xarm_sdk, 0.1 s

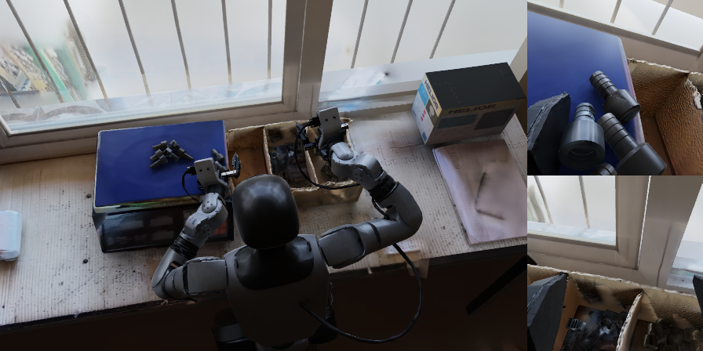R 368 -186 238, 94 15 -31, 15 -99 -2, 80. L 364 58 144, 95 -26 -18, -19 -92 34, 80. Camera -373 104 1319, 49 -11 -86, -21 -98 0
right.set_servo_cartesian([367.6, -186.1, 237.5, -176.0, -71.8, 4.9])
right.set_gripper_position(848)
left.set_servo_cartesian([363.6, 57.7, 143.7, 117.5, -67.2, 49.1])
left.set_gripper_position(850)

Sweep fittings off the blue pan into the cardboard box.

right.set_servo_cartesian([367.6, -186.3, 237.5, -176.0, -71.9, 4.8])
right.set_gripper_position(850)
left.set_servo_cartesian([358.1, 21.5, 140.3, 119.1, -67.3, 45.3])
